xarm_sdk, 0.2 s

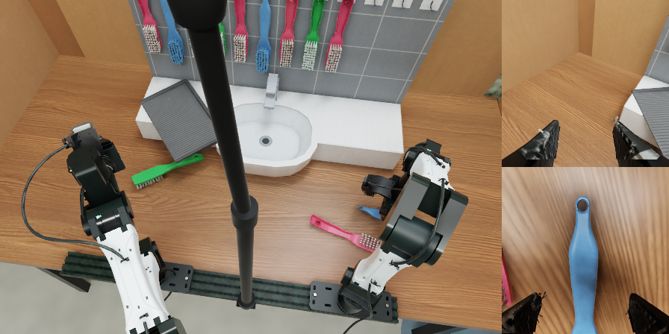R 252 -350 57, 2 5 -100, 96 -29 0, 61. L 213 395 285, 79 55 -26, 57 -82 0, 45. Camera -210 -34 981, 51 7 -86, 13 -99 0
right.set_servo_cartesian([252.4, -350.0, 56.6, 179.8, -3.0, 73.3])
right.set_gripper_position(540)
left.set_servo_cartesian([213.4, 394.8, 285.2, -179.6, -75.1, 34.2])
left.set_gripper_position(397)

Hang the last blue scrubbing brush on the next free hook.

right.set_servo_cartesian([251.1, -346.8, 34.3, 180.6, -2.8, 73.3])
right.set_gripper_position(543)
left.set_servo_cartesian([213.5, 394.7, 285.0, -179.7, -75.0, 34.3])
left.set_gripper_position(400)
